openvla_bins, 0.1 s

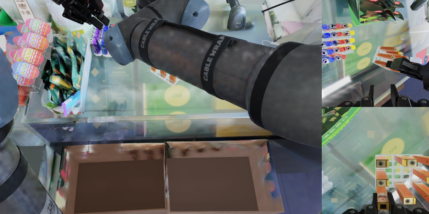R -22 -162 823, 0 44 90, 78 56 -27, 18. L -167 -239 735, 63 44 64, 76 -18 -63, 28. Camera 753, 1 -45 -89

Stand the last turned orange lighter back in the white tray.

128 122 116 134 118 131 0 128 128 128 127 134 127 82
